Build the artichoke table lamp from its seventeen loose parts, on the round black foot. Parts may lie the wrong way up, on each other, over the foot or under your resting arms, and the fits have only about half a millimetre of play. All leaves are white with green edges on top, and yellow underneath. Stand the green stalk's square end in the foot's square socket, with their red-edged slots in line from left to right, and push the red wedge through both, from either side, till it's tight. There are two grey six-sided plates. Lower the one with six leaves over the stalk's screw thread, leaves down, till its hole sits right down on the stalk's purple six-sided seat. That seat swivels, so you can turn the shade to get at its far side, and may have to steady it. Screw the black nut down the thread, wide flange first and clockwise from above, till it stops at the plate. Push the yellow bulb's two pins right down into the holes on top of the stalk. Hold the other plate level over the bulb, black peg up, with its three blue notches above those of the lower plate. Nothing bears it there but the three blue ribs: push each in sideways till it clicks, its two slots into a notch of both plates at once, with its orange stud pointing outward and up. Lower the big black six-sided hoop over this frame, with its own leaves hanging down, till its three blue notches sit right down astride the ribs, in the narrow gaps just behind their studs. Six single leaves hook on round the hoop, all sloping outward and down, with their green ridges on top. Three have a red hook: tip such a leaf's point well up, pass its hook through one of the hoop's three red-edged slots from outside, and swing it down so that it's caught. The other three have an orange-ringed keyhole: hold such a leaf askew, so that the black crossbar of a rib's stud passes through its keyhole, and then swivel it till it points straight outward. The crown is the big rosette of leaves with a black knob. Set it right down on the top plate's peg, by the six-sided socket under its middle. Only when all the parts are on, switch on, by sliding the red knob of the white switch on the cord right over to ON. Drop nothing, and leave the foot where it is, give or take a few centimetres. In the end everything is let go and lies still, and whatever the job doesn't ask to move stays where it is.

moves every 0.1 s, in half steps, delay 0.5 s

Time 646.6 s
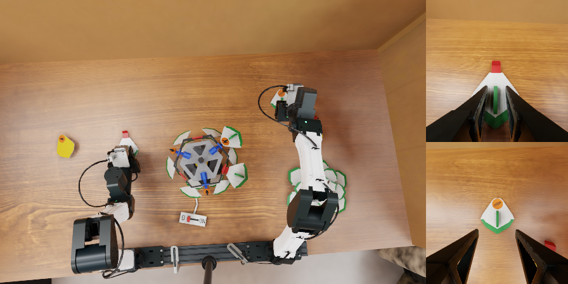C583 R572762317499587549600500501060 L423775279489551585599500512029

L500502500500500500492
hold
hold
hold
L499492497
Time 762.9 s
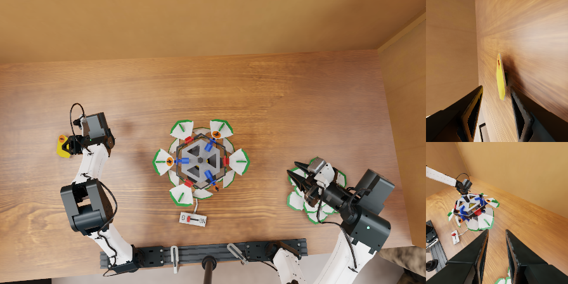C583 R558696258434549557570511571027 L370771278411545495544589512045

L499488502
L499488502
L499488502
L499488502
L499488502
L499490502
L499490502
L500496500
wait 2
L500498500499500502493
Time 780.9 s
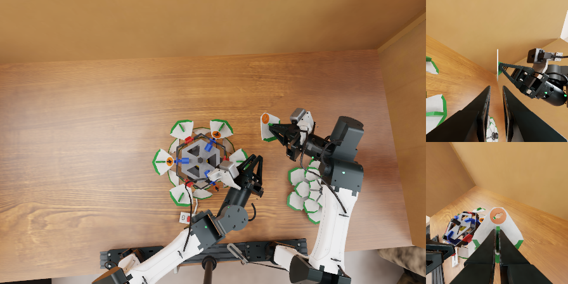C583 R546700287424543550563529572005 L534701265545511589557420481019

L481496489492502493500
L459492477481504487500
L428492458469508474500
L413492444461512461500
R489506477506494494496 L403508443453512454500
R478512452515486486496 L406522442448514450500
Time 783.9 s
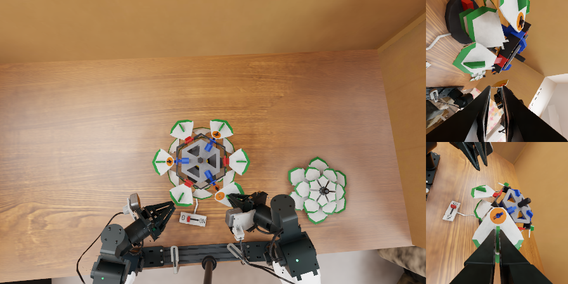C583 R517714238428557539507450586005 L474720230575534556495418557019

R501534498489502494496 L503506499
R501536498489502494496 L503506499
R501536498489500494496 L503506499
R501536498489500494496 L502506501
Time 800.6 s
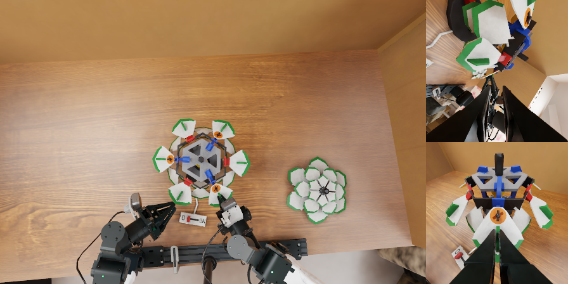C583 R511731236456547576587504548005 L475721230577535553496419558019

R501492503
R501492503
R501494503
R501492503
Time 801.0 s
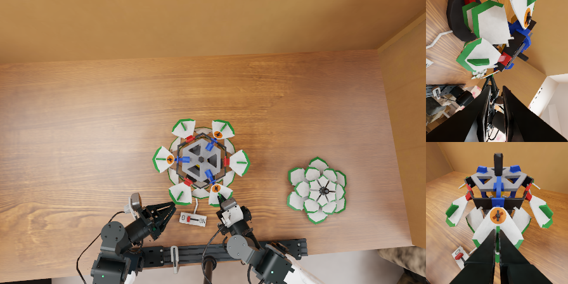C583 R511731236456547577588504548005 L475721230577535553496419558019

R501492503
R499492502
R499492502
R499492502
R499492502
R499494502
R499492502
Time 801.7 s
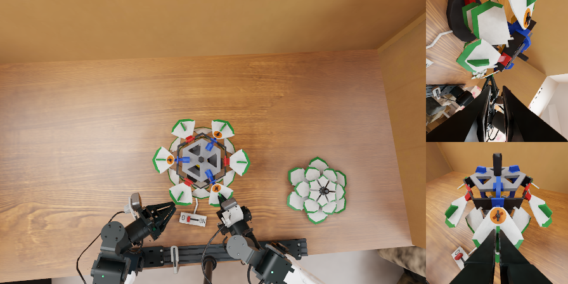C583 R511731236457547577588504547005 L475721230577535553496419558019

R499494502
R499494502
R499494502
R499494502
R499494502
R499494502
R500494500
R500496500
R500496500
R500496500
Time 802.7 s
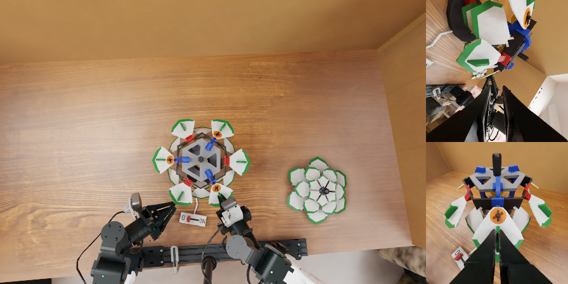C583 R511730236457547577588504547005 L475721230577535553496419558019

R498496499
R501492498
R501490498
R499490497501500503522
R499490497501500503522
R498488499501500503515
R496486499
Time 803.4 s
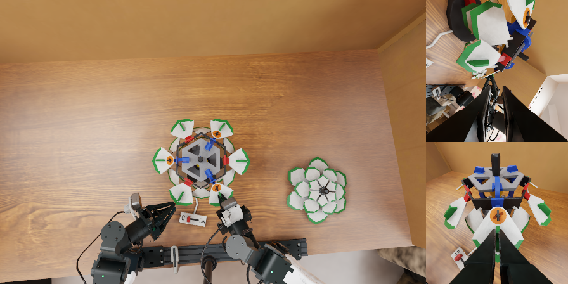C583 R511730236458547577589504546005 L475721230577535553496419558019

R494482498502498505500
R494482498504498506500
R494480498504498508500
R494480498504498508500
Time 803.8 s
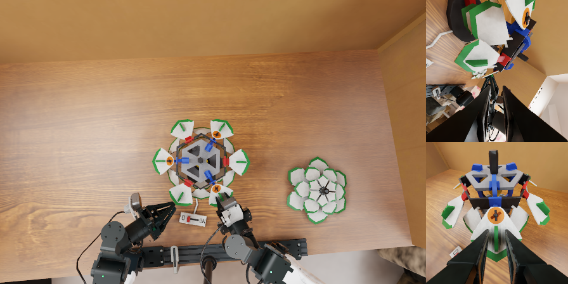C583 R512732236460549577589502545026 L475721230577535553496419558019

R494480498504498508500
R494480498504498508500
R500476489504498506500
R504470482504498506500
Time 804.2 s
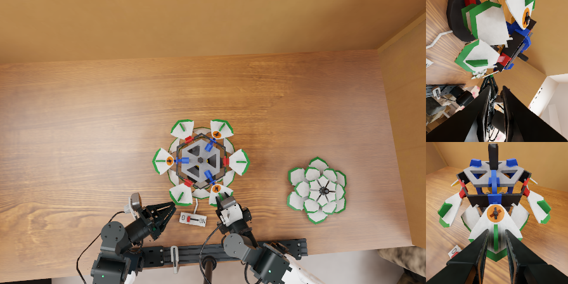C583 R512732236460550577589501545026 L475721230577535553496419558019

R512456470504498508500
R516438465506500513500
R518428462507500515500
R520426460506502515500
R515442476506504515500
R507456492506506515500
R504472499504506512500
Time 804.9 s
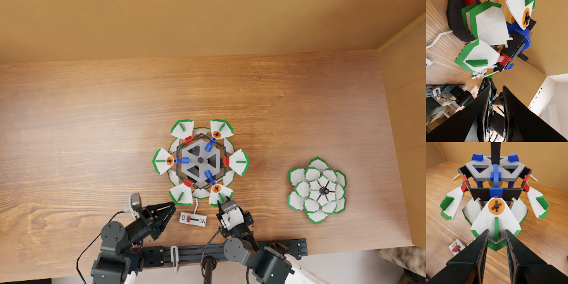C583 R514731231461553575588499547026 L475721230577535553496419558019

R502478501503502510500
R500480500503500510500
R501480498504500508500
R501480498504500508500
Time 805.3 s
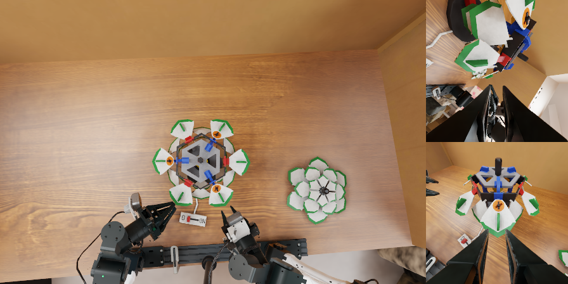C583 R516724226459550576588501547026 L475721230577535553496419558019

R501480498504500508500
R501482498502500507500
R499482497502498507500
R498480499501498509500
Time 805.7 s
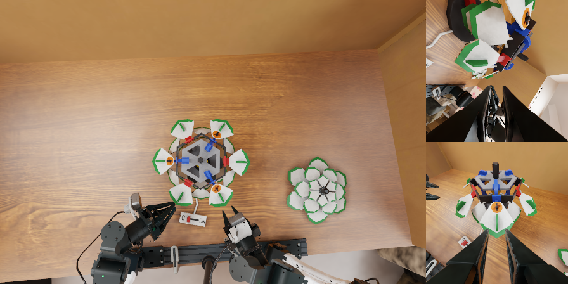C583 R516723226460549577589501546026 L475721230577535553496419558019

R498480499501498509500
R499480497501498509500
R497480497501498509500
R498480499501498509500
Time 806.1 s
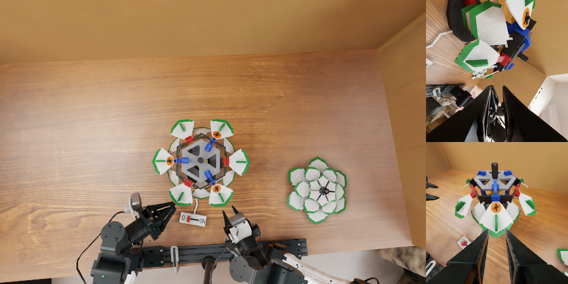C583 R517723227460549577589501545026 L475721230577535553496419558019

R498482499502498507500
R499482497502498507500
R499482497502498507500
R498482499502498507500
R498482499502498507500
R499482497502498507500
R499482497502498507500
R498482499502498507500
R498482499502498507500
R499482497502498507500
R524488498498504495500
R548494496493510483500
R577498497487518476506
R593500501483522475506
R605504503478524478507
R602508498472522482505
R587508492474512491513
R570508488475502498510
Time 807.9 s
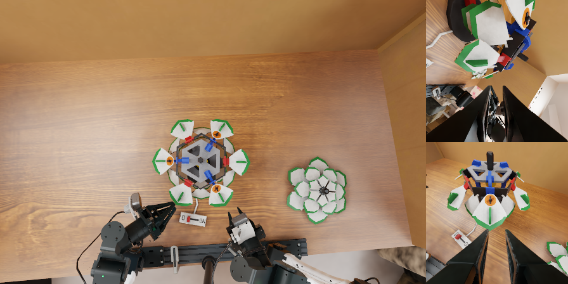C583 R524725225470559575590490543029 L475721230577535553496419558019

R577514485476498502505
R586518483475494506500
R569516484482484511510
R539510492494468513510
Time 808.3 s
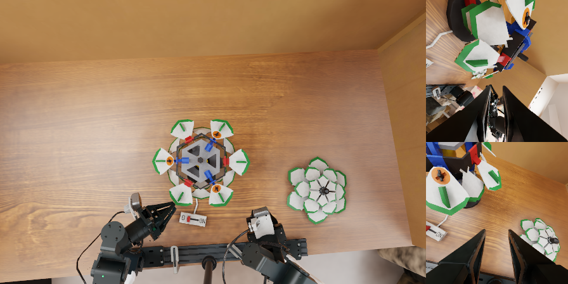C583 R545728226497572569595481524042 L475721230577535553496419558019

R540506506507466517505
R564508512517474519500
R583506518531482515500
R590506523544488509500
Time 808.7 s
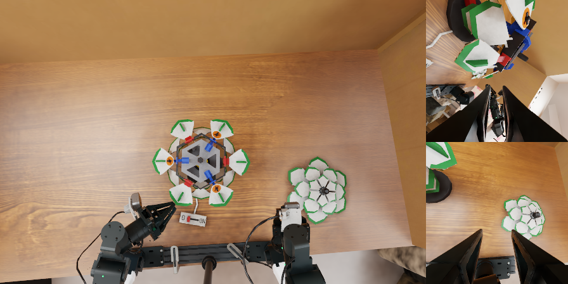C583 R564732223511582556599485503049 L475721230577535553496419558019

R588508528549494498500
R581516530548500496500
R550522534537498498500
R523524538527496501500
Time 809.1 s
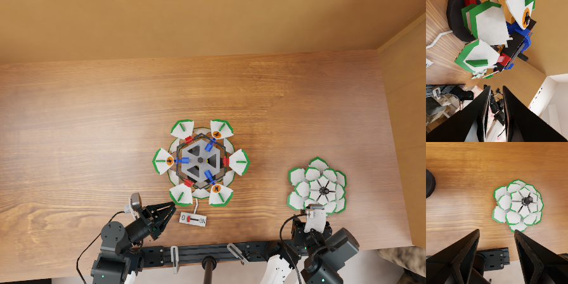C583 R579736220505587550600497496056 L475721230577535553496419558019

R503522535518494504500
R498520531513496506500
R493516527511496506500
R490514522509496505500
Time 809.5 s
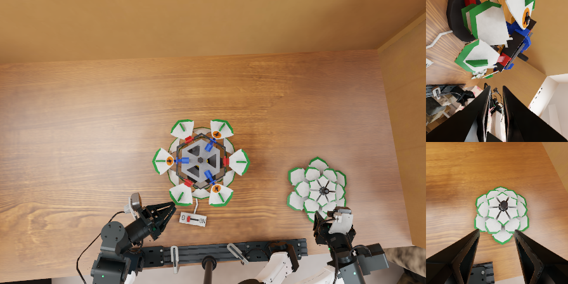C583 R598741222507577563599499490056 L475721230577535553496419558019

R489512519509496505500
R490510518507496505500
R490510516507496505500
R491510514507496505500
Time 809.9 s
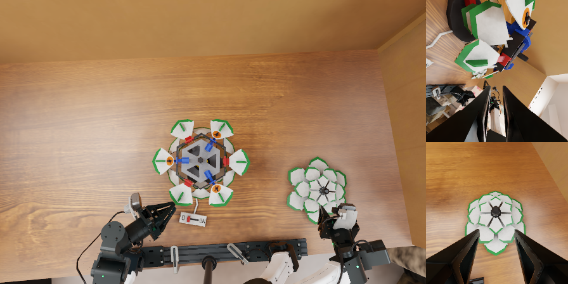C583 R602745226508574567599498490056 L475721230577535553496419558019

R490510511505496504500
R488506511505496504500
R489504509506496502500
R489502507506496502500
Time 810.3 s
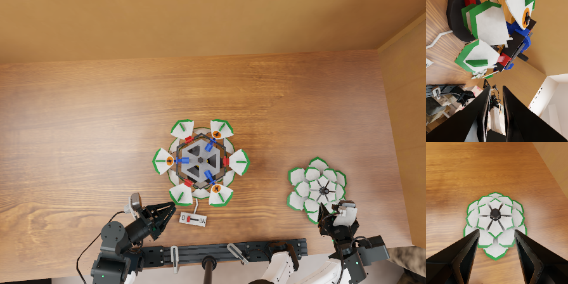C583 R603746228507573568600499491056 L475721230577535553496419558019

R489502507506496502500
R489502507506496502500
R489502507506496500500
R489502507506496500500
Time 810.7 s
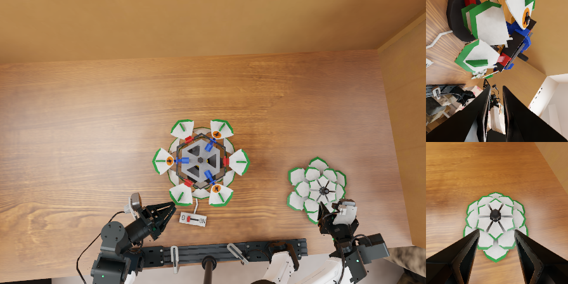C583 R603747228506573568600500491056 L475721230577535553496419558019

R489502507506496502500
R489500507506496500500
R489500507506496500500
R489500507506496500500
R489500507506496500500
R489500507506496500500
R491498507506496500500
R493494508506498500500
R494494506506498500500
R494494504
R497494503
R497494503
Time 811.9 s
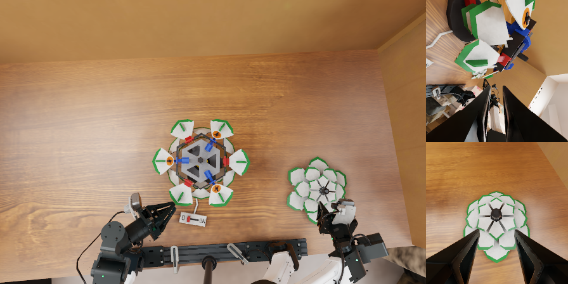C583 R602748228506573568600501491056 L475721230577535553496419558019

R499494504
R499496502
R497496501
R497496501
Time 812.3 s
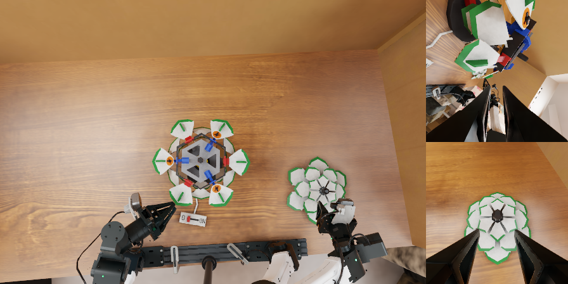C583 R602748229505573568600501492056 L475721230577535553496419558019

R499496502
R501510522505498498493
R501522534505498498493
R496526530
R494532523499502508492
R499530521498504506492
R500528519498504506500
R499526515497504508500
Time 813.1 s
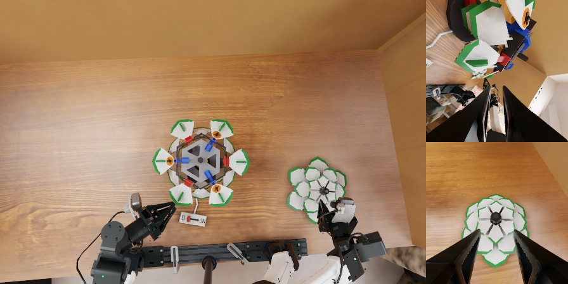C583 R603749232507570571600497494050 L475721230577535553496419558019

R500522511498504506500
R499520510496502505500
R499520508496502505500
R501520509
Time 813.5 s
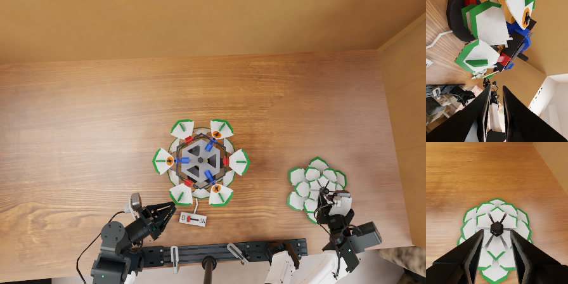C583 R602753237506569572600497495042 L475721230577535553496419558019

R501520509
R501516504
R498512499
R501510498
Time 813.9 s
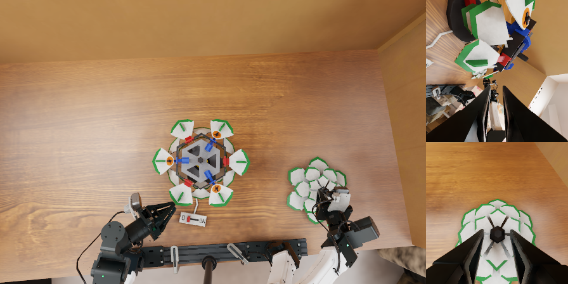C583 R602755239505569572600499495042 L475721230577535553496419558019

R501508498
R501508498
R501508498
R501508498
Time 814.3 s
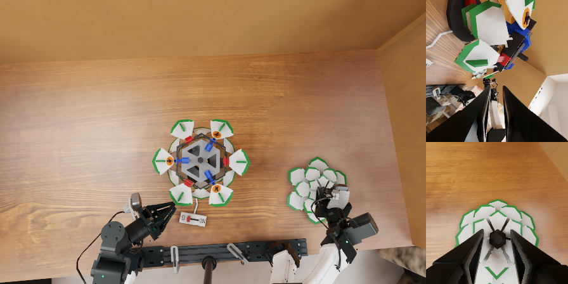C583 R603757240505570571600500494042 L475721230577535553496419558019

R501506498
R501506498
R501506498
R501506498
R501506498
R500506500
R500504500
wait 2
R500502500500500500460
R500502500500500500460
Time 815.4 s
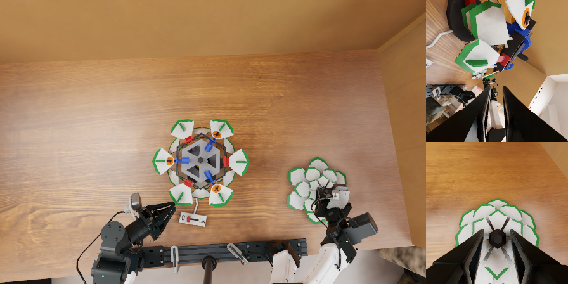C583 R603757240505570571600500494042 L475721230577535553496419558019

R498502499500500500481
R498502499500500500481
R498502499500500500481
hold
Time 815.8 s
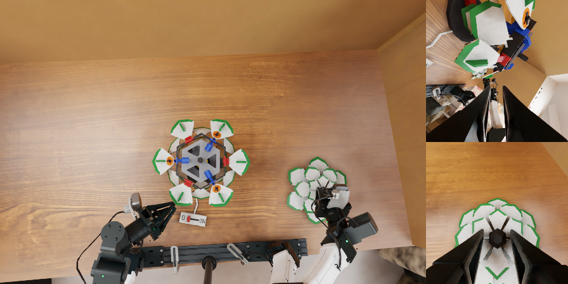C583 R603757240505570571600500493031 L475721230577535553496419558019

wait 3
R498492499
R496482499
R497448501
R499414504
R498382529504494495490
R500358555510486489490
R489344579513478486490
R479350586512474489490
R463366589511474493490
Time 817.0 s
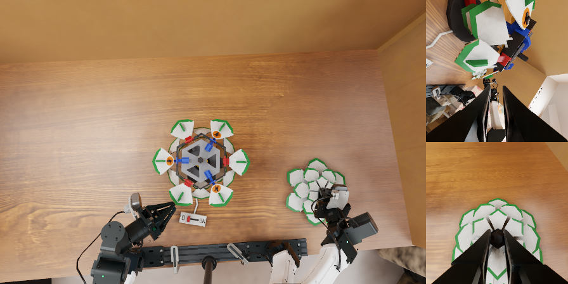C583 R601756239502573569600503493020 L475721230577535553496419558019

R455376586510474495490
R442378581510474495490
R436380580510474497490
R428384574510474497490
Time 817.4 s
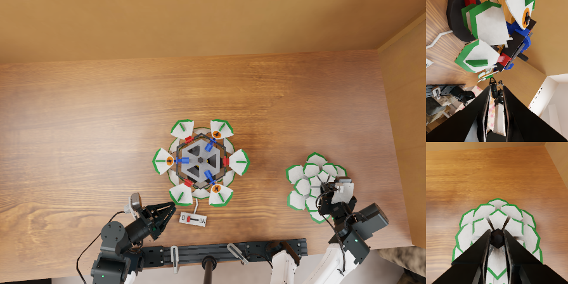C583 R596737248494574567600503506020 L475721230577535553496419558019

R423386570511474498490
R413390561511474498490
R406392556511474498490
R399396547511474500490
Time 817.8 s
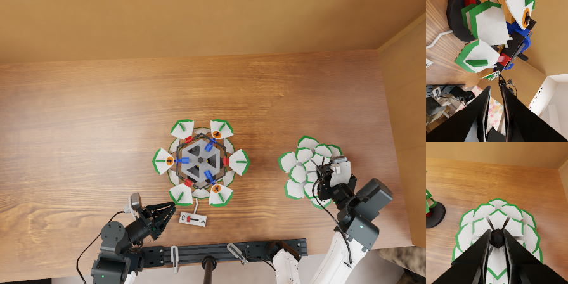C583 R586722261483574565597503523020 L475721230577535553496419558019

R396400542511474500490
R391406532511474500490
R390408525511474500490
R385412513510474501490
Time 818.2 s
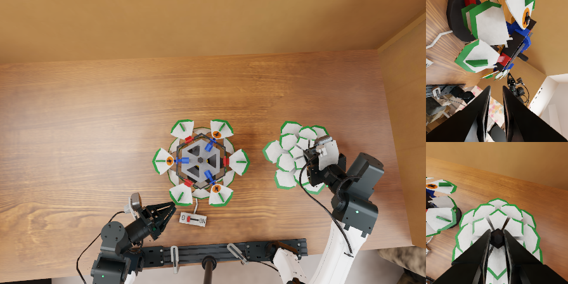C583 R572710271473574561593502538020 L475721230577535553496419558019

R383416508512474502490
R381422497511474504490
R381428488509474503490
R381432476509474503490
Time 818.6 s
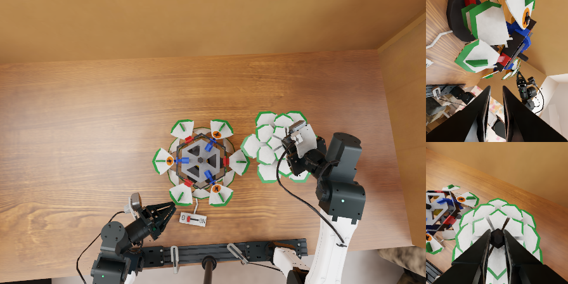C583 R553699278463574556584502554020 L475721230577535553496419558019

R381436471511474506490
R383444459511476506490
R386452452509476505490
R396466447507478505490
